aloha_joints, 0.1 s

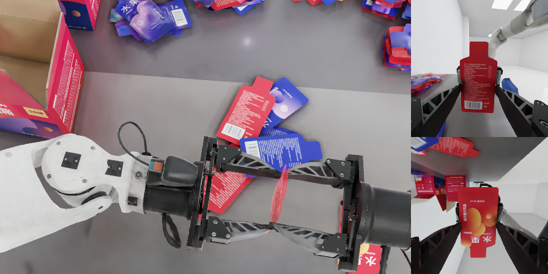R joints -16 -18 -29 -110 -117 40 -36, 282 -53 180, 9 100 0, -100 9 0, 64. L joints 44 -33 -5 -105 -56 -24 -39, 283 -40 159, -7 -100 0, -100 7 1, 65. Camera 98 28 787, 39 3 -92, 9 -100 0
[0.767, -0.576, -0.081, -1.837, -0.975, -0.414, -0.678, 0.78, -0.285, -0.313, -0.511, -1.919, -2.038, 0.703, -0.631, 0.78]

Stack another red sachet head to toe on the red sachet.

[0.767, -0.576, -0.082, -1.837, -0.976, -0.414, -0.678, 0.95, -0.286, -0.312, -0.511, -1.922, -2.042, 0.702, -0.627, 0.73]
